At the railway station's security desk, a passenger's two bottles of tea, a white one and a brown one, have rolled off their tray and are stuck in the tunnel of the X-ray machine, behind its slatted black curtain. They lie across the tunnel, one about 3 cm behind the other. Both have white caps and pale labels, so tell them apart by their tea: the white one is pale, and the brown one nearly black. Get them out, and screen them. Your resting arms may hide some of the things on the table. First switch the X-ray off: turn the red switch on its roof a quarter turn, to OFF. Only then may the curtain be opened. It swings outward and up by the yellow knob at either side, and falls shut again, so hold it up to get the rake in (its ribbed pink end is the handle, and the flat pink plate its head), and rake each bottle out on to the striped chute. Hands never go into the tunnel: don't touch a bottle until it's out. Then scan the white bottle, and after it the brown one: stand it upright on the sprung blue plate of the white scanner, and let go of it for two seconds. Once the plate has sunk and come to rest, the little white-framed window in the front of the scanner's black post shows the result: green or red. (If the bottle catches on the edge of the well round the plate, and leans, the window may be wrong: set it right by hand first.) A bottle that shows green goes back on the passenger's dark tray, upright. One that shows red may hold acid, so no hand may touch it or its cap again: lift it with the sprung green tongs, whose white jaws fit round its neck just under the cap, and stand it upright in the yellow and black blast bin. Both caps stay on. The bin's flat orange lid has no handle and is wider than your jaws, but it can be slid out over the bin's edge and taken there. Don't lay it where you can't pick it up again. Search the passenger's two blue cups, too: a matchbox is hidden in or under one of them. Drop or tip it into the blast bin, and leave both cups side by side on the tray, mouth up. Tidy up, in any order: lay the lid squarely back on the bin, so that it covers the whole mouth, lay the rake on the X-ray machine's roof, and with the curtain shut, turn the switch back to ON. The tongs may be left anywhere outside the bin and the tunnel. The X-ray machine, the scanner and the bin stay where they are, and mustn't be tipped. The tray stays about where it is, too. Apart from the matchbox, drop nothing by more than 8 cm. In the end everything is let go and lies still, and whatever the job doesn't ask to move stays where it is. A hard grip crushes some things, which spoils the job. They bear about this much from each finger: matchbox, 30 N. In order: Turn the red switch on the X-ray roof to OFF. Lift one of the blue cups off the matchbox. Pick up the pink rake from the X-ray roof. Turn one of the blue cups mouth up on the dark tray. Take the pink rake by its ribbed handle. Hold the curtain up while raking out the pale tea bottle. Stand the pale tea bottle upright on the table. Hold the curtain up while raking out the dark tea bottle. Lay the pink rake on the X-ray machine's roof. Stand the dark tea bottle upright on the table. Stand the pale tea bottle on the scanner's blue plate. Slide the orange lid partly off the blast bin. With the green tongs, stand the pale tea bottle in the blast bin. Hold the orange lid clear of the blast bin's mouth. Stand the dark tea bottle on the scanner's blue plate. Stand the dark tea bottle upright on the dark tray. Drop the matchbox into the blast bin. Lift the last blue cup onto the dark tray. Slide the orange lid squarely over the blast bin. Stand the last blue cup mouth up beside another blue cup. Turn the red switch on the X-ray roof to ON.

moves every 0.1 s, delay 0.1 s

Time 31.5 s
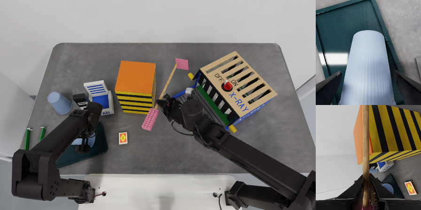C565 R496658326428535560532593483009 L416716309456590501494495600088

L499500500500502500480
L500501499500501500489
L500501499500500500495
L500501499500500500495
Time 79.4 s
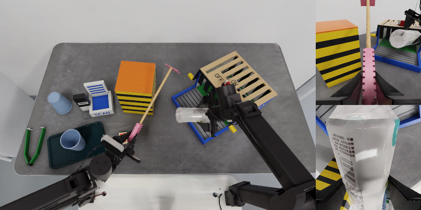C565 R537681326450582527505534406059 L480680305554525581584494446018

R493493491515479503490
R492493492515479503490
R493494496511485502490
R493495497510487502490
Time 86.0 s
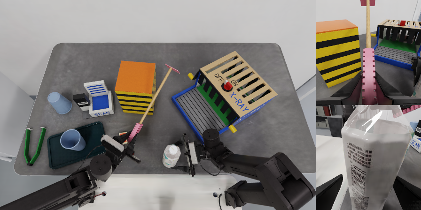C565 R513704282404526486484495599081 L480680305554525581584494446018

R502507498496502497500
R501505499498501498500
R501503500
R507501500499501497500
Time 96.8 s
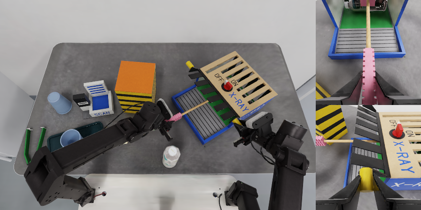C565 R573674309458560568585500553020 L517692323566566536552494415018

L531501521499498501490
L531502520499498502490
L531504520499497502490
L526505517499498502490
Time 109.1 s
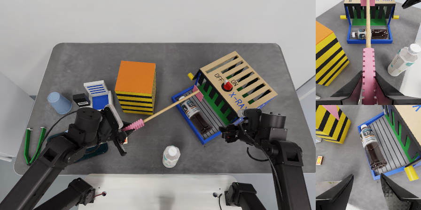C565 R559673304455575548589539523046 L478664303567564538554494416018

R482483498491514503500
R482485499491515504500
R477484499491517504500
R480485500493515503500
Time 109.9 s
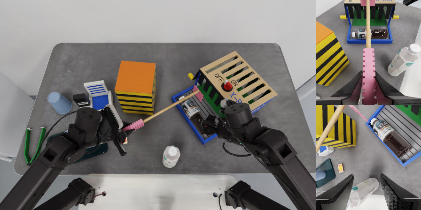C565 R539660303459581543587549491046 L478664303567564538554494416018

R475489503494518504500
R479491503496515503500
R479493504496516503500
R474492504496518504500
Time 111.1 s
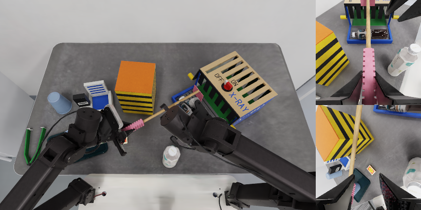C565 R504652305465581548559558444042 L478664303567564538554494416018

R475499509502513507495
R477500508502511507500
R485504510502508504500
R491507512502506502500
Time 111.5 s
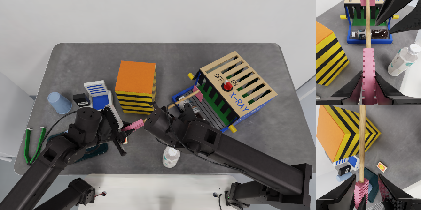C565 R494652307464578552546563438038 L478664303567564538554494416018

R494509513502504500500
R496509512502503499500
R498507508502503499500
R499506507
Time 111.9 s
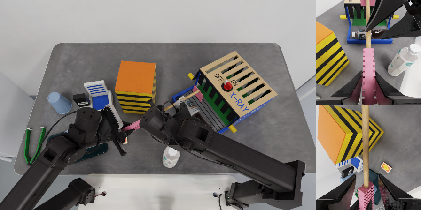C565 R491654309464577553543564437038 L478664303567564538554494416018

R500507508
R500508509
R500508509
R499507508
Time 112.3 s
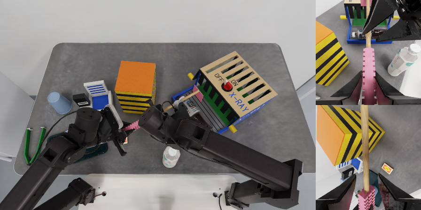C565 R490656311464576554542565436038 L478664303567564538554494416018

R500505505501501498463
R501504503501500498463
R502503503501500498477
R502502503501501498492
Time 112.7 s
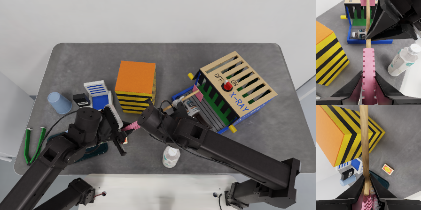C565 R490657312464576554542565436009 L478664303566564538554494416018

R502501503501501498492
R502502503501501498492
R502502503
R502501503
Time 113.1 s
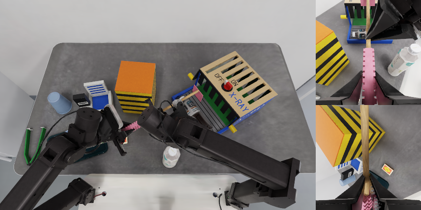C565 R490657312464576554542565436009 L478664303566564538554494416018

R502501503
R503501503
R503501502
R503500502
R503500502
R502500502
R502500502
R502500502
R502500502
R502500502
R502501501
R502501501
R502500501
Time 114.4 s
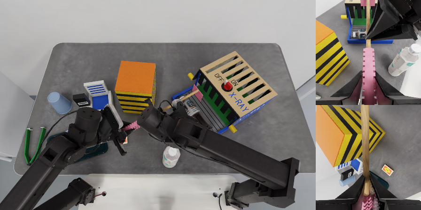C565 R490657312465576554543565437009 L478664304566564538554494416018

R502501501
R502500501
R501500501 L501500499500500499533
L501500499500500499533
L499502500500500500526
R491497493498496504492 L495508503499497503506
R490497493498496505492 L496507503499497503500
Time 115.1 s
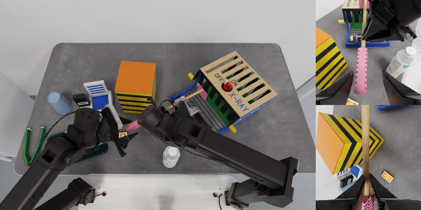C565 R492659315470576557543564436009 L480662303569562537552493415049

R493497494499497504492 L496505503499498503500
R497498497 L498503502
R499499499 L493496497
L488489494
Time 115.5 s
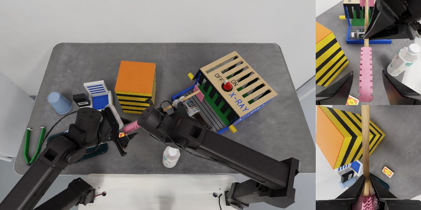C565 R491658313466576556542565437009 L479664303567564537553493416049

L481481488
L477478483
L484484485
R507498503500501499492 L495497485500503499500
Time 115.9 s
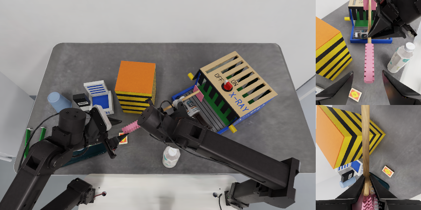C565 R490658313466576555542565437009 L472657300566563540555494417049

R514496507500503499492 L501505484500503499500
R526493512500506498492 L511513483500503498512
R532491515500507498492 L519521485500503498512
R531491514500507498492 L519521490501502498507
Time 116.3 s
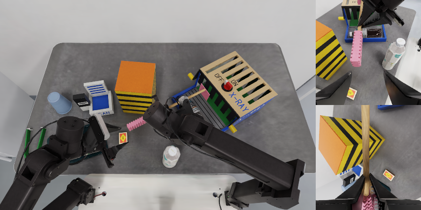C565 R495657315468576557540565435009 L472658294569563537551494414054

R530492514500507498492 L520520492502501497510
R532493516500508498492 L523521491502501496510
R535493518500509498492 L524523490501501496506
R523495511500506498492 L516512495501500497500
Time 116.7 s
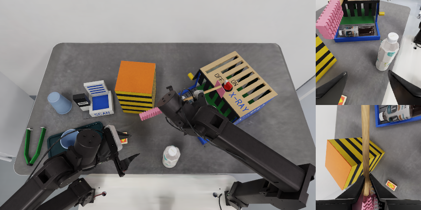C565 R508653323477577560533564431009 L481670288572561533547493412069

R522497512500506498492 L516512495502500497509
R526499517500508498492 L520518492502501496509
R533498522501510498492 L524525488501502496506
R521498513501507499492 L516512494502500496500
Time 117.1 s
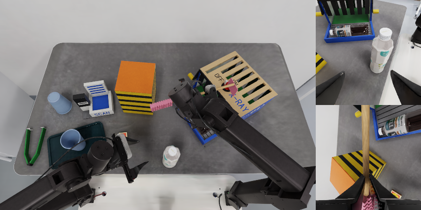C565 R518652330484577562527564428009 L488678284574559531543493410078

R521499515500507499492 L514508497502499497507
R525502520500509499492 L515510496502500497507
R531504526500512498492 L518516493
R518503517500507499492 L512508496
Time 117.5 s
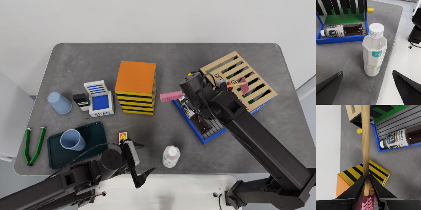C565 R527652337491577563519564425009 L494684281576558530542493409085

R517504518500508499492 L508504499501500497500
R522505523501510499492 L508504499501500497500
R527508528500513499492 L509507496
R519505520500509499492 L507503498
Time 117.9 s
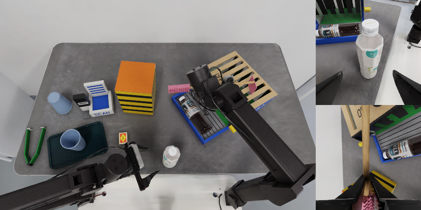C565 R535654345499577564511563423009 L497688279577556530540493409085

R519504519501509499492 L503500501
R523505523501511499492 L501499502
R529507529501514499492
R520505520500510499492
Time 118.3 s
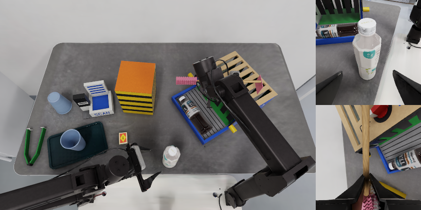C565 R543657353507577563502563423009 L498688279578556530540493409085

R520505519500510499492
R523506523500511499492
R530509527500514498492
R521507518500510499492
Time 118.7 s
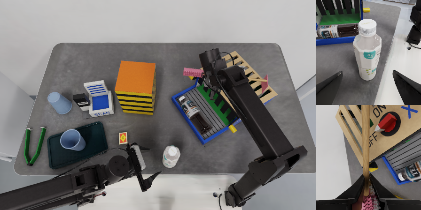C565 R552659363516577562492563423009 L499688279578555530541493409085

R520508517500510499492
R523509522500511499492
R528513525500512498492
R525519520499510498492
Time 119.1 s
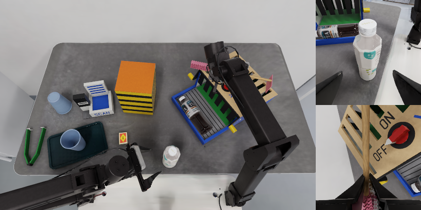C565 R560662371523577560482564425009 L499688279578555531541493409085

R521523517500508499492
R515523512500505499492
R511522508500503499492
R506517505
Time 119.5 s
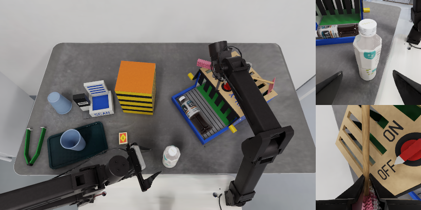C565 R567669377529577557477563426009 L499688279578555531541493409085

R504514504
R503509503
R501506501
R500504501499500501514
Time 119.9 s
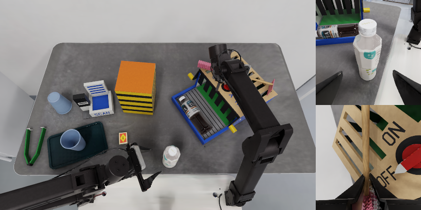C565 R568673378530576557477564427009 L499688279578555531541493409085

R499504500499500501514
R499504500499500501512
R499504500
R499504500
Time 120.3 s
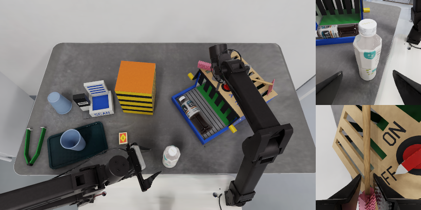C565 R569673378530576558477564427022 L499688279578555531541493409085

R500504500
R500502499
R499497497497496498500
R497492494494492496500
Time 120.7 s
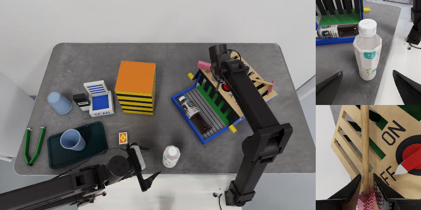C565 R568674378529577557477563426022 L499688279578555531541493409085

R496487492492486493500
R494485490490483492500
R492485489489481492500
R492486488489481492500
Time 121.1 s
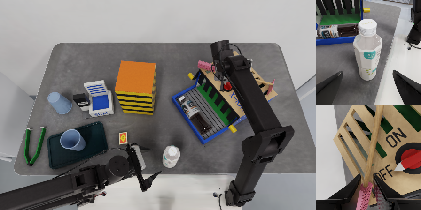C565 R567670375527579555490559420022 L499688279578555531541493409085

R491492486488480492500
R490493486488480492500
R488495485489480492500
R488497485489480492500
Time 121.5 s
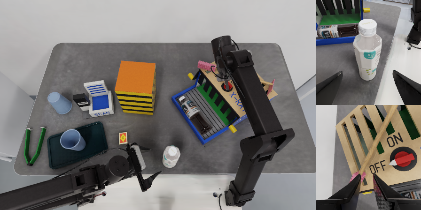C565 R563665370521584549518546413022 L499688279578555531541493409085

R487499484489480492500
R487500484490480493500
R485502483490480493500
R485501483491480493500
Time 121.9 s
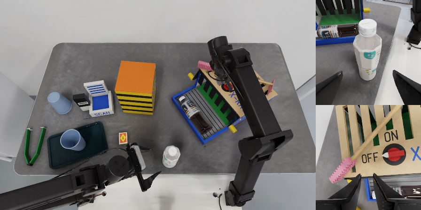C565 R558665364517589542542532415022 L499688279578555531541493409085

R486500483492479494500
R487499483492479495500
R487500483492479495500
R487502484492479495500
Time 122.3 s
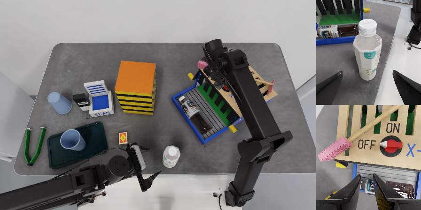C565 R553666357513592536564520426022 L499688279578555531541493409085

R488504485493479496500
R489505485493479496500
R490506486493478496500
R490506487493478496500
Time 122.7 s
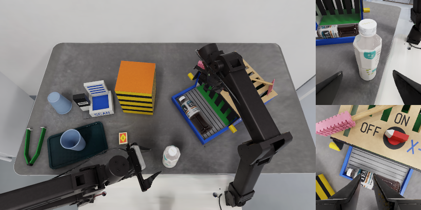C565 R549669350510595529582509443022 L499688279578555531541493409085

R491508487493479497510
R491509487494479497510
R492510488494478497514
R492510490494478498509
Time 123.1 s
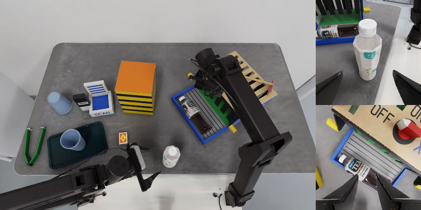C565 R546673344507597522594501465033 L499688279578555531541493409085

R493512491494478498512
R494513492495478498508
R494514492495478498512
R494514493495478499509
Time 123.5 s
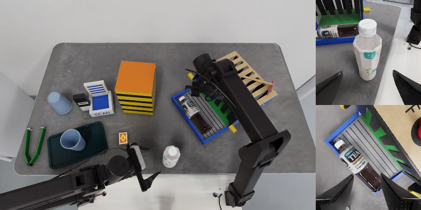C565 R545679340505599514600496491047 L499688279578555531541493409085

R494515492495478500512
R495516493495478500508
R495516493495478501512
R495515494496478501509
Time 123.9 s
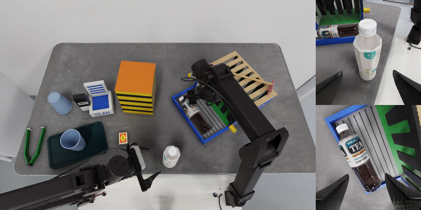C565 R545685336504600507598495518062 L499688279578555531541493409085

R496509496498485501505
R496507497498488501508
R496507497498488502508
R496509496498488502505
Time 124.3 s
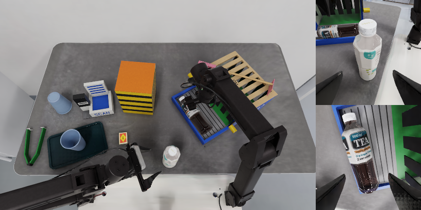C565 R545689334503600503593496536073 L499688279578555531541493409085

R497508497498490502500
R497506498499491502507
R497505498499492502507
R496506498498492501500
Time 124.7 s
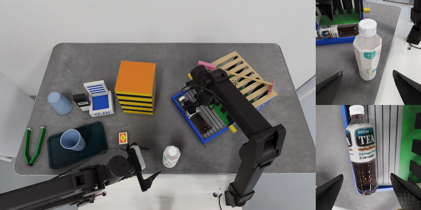C565 R545692332502600500588498547080 L499688279578555531541493409085

R496506498498491501500
R497505498499493501500
R497502498500496502500
R497500500
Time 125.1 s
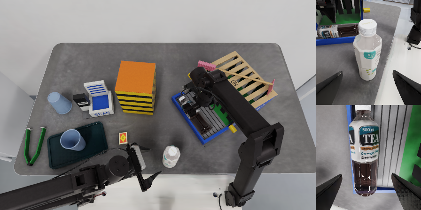C565 R545695331502600498584500555082 L499688279578555531541493409085

R497498500
R497497500
R497497500
R498498500
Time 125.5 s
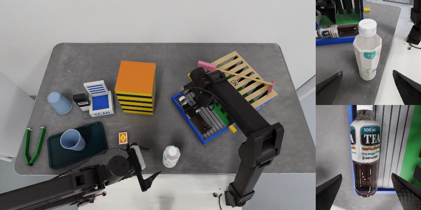C565 R545695331501600498583500555082 L499688279578555531541493409085

hold
hold
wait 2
R500507500497500498500 L507503503501500498500
R501514500495501497500 L513506505501500497500
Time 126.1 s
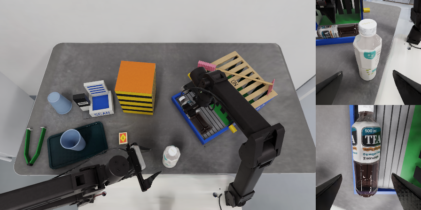C565 R544694331500600498583501555082 L499688279578555531541493409085

R502525499492501495500 L522509509502500495500
R503530498490501493500 L528509512503500493500
R503530498489501493500 L528508512503500492500
R503527498490501493500 L526505511503501492500
